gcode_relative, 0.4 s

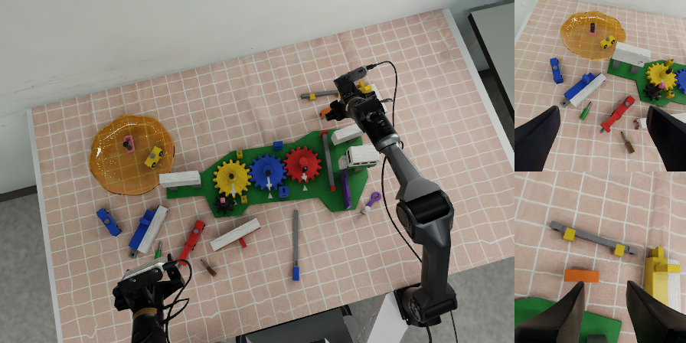R 570 -274 95, 48 -8 -87, 14 -97 17, 40. L 256 313 251, 71 -2 -70, 7 -99 10, 89. Camera 167 97 1180, 25 -7 -97, -27 -96 0

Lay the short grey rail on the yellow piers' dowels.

T1 G91 G1 X16.7 Y-18.3 Z-42.0 A6.4 B-1.9 C-10.6 S41.1
T2 G91 G1 X0.0 Y0.0 Z0.0 A-0.1 B0.0 C0.1 S89.7
